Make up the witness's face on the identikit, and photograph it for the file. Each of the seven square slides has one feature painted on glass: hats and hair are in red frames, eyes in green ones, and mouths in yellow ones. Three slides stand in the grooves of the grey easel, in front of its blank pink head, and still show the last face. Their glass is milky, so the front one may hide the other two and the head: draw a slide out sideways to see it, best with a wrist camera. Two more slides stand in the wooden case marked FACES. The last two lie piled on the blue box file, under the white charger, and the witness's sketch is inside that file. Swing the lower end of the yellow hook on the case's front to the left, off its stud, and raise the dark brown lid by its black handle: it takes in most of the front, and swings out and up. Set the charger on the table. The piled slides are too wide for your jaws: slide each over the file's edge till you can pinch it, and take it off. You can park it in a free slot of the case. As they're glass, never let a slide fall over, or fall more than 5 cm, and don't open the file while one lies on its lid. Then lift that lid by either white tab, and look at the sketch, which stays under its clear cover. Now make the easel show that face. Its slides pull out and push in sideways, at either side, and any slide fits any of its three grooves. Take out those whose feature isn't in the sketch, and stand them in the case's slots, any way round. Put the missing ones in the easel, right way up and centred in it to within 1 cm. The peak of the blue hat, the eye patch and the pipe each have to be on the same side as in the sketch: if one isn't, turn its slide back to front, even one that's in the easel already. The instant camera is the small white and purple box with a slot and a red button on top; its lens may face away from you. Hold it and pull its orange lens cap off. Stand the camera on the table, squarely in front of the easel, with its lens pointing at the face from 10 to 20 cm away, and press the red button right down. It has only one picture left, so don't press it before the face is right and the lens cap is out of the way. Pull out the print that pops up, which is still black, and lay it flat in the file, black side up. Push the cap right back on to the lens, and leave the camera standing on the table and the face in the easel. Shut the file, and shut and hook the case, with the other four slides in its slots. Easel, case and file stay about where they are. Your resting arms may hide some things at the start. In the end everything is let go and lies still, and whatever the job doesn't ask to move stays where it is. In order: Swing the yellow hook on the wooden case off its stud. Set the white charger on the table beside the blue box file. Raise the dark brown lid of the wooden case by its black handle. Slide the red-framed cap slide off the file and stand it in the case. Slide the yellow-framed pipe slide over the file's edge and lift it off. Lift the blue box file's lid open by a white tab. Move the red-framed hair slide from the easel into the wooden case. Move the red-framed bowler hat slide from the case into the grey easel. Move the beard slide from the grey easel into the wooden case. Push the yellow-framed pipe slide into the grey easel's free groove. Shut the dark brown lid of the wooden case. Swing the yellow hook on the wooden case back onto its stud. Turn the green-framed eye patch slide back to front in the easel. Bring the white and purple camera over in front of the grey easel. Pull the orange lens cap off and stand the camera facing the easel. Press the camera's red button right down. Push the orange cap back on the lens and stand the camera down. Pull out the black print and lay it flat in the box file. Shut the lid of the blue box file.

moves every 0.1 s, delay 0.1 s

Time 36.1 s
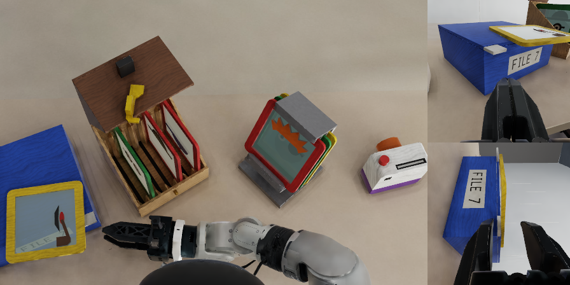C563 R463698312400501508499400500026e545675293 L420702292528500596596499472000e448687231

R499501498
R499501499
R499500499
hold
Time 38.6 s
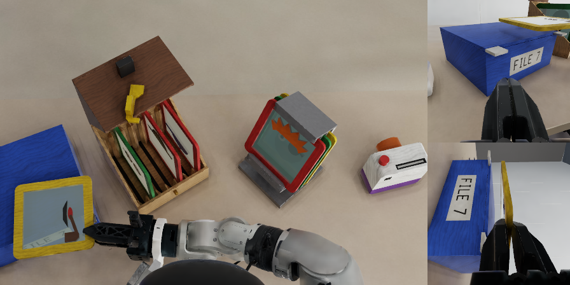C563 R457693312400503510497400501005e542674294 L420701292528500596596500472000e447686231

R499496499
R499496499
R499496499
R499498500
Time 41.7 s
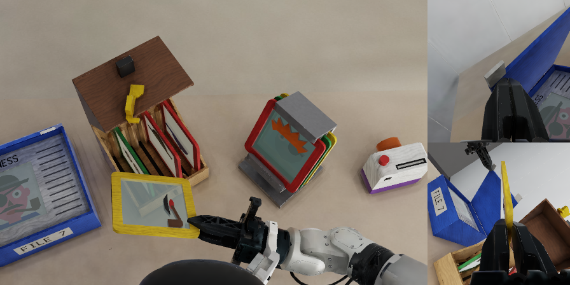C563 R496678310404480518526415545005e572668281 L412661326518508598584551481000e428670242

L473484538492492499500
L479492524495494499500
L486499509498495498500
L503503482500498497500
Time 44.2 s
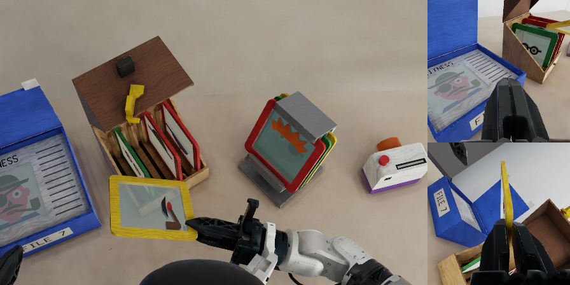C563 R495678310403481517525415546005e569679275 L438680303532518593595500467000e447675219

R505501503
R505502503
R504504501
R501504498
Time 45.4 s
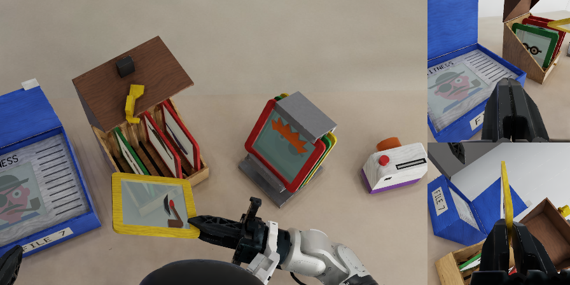C563 R496677310404480520527417548005e566686269 L439679303535517592594499465000e446675221

R494475502469502510497 L537488510507527483500
R496475503467498511497 L538487509507529482500
R502478504467492513497 L537488507507529483500
R506481504468489514497 L535489506506528483500
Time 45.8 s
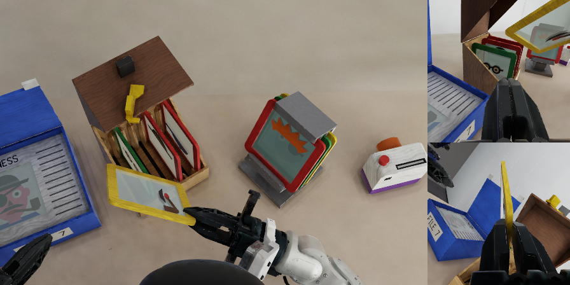C563 R495667311408474528538445574005e568685267 L452674307566499575575486435000e441679229

R512483504471486517497 L534488505505527483514
R515484503473485519497 L533488504505527484512
R519487500477484522497 L533488503504528484508
R522489498480484524497 L533488503504528484500
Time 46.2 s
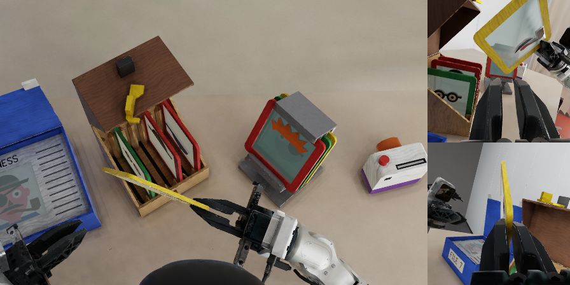C563 R500661312411461522532481593005e568685267 L464670308584479550546480413011e437683240

R524492495482485526497 L533487503504529484512
R525494492483486527497 L533486502504529484512
R526495489484486527497 L534486502504529485507
R526496488485485527497 L534485501503529486500
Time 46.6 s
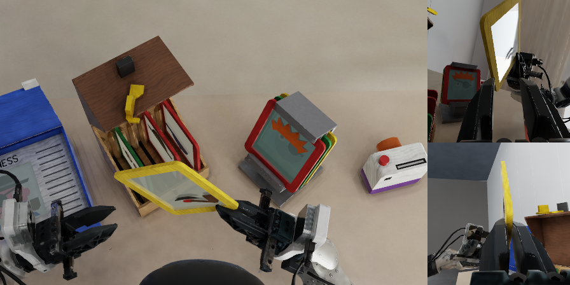C563 R509658310425436519517510598005e567687263 L476664310590459517510481402023e438687254

R516498492490490518497 L523491500501519491500
R506499495496494508497 L511497499500510496500
R498501496500497501497 L504500499500503499500
R496502496 L502499500
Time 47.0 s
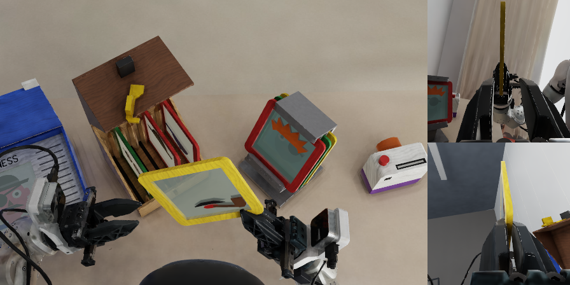C563 R514656308436426520507520598005e566689261 L481662310588452503493481402023e440688262

R496502497 L502498500
R496503497 L502498500
R497502497 L502498500
R498502498
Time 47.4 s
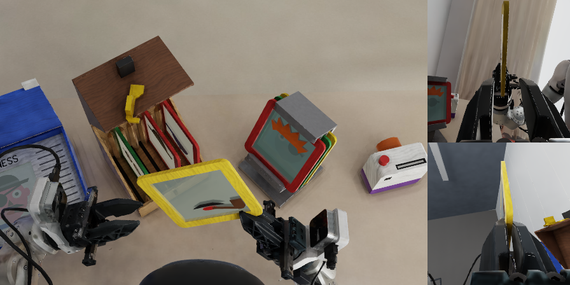C563 R514657308436426519506520598005e566689261 L482662310588452502492481402023e440688262

R499501499
hold
hold
hold
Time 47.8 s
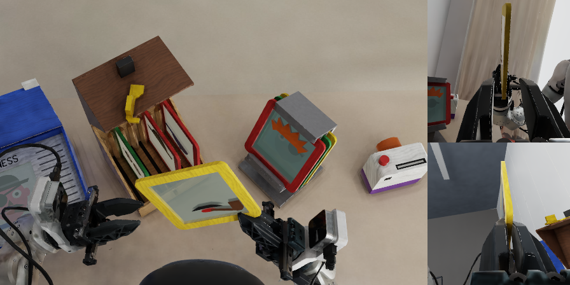C563 R513657308435426518506519598005e566689261 L482662310588452502492482402023e440688263

hold
L510494500
L520488501
L527483500
L529482500
L519488499
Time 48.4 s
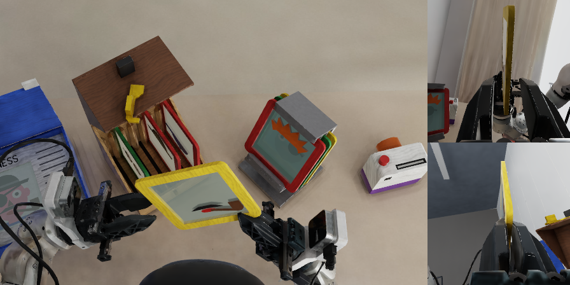C563 R513657308435426518506519598005e566689261 L489657310588452502493483402023e441689264

L509495498
L502500499499501501477
L501500499499501500477
L501500500499501500489
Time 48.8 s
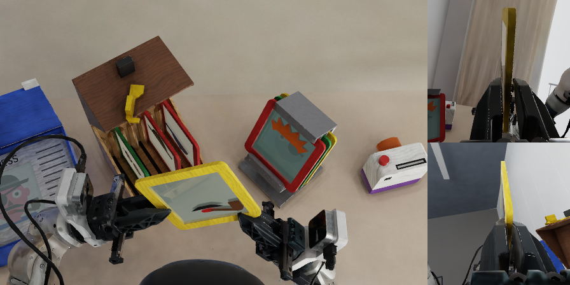C563 R513657308435426518506519598005e566689261 L492656310588453502493482402005e442689265

hold
hold
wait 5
R499500499500500500519
R499500500500500500519
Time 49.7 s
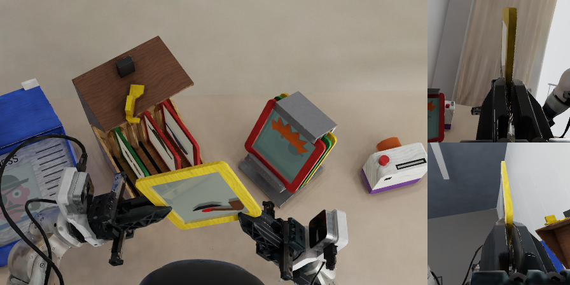C563 R513657308435426518506519598009e566689260 L492656310588453502492481402005e442689265

R512513497500500500513
R524527493
R528529499497503498500 L495500499501497501496
R523521504496506495500 L491502499501495502496
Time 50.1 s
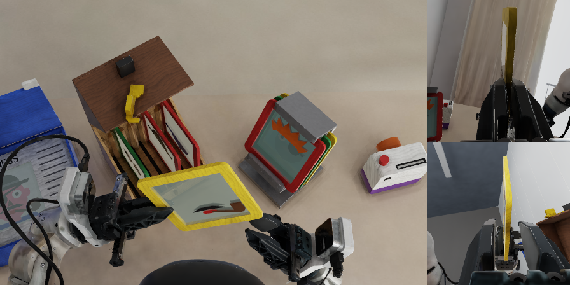C563 R518664306434427518505520598022e567688258 L492656310588453502492481402005e442689264

R519516511494509491500 L485504498500492504496
R518515515493511488500 L480505498500490505496
R522518523490514484500 L473506497500487507496
R525521528487516480500 L468507497500485508496
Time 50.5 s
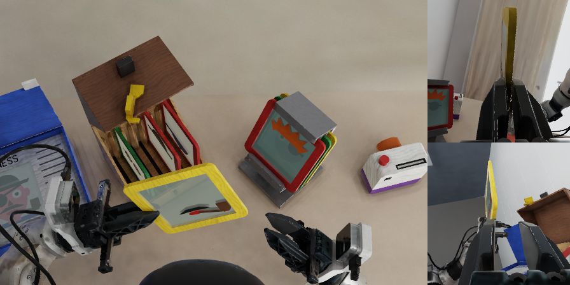C563 R525670310427439532520527594022e572684255 L485659309590459512504479402005e439688258

R529525533484517478490 L465507496500483509496
R532526535483516478490 L464506495500482510496
R536527537481516478494 L462506494500481511496
R538526537480516479500 L461506494500481512496
